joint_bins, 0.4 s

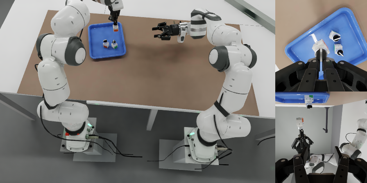R joints -5 41 16 -90 79 92 52, 608 -40 177, -25 97 0, -97 -25 0, 60. L joints -5 22 -19 -80 10 102 87, 653 225 200, 2 3 -100, -94 33 0, 6. Camera -283 16 1114, 43 2 -90, 8 -100 2

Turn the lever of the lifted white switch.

128 129 128 130 127 128 129 176 132 135 131 113 130 150 131 0
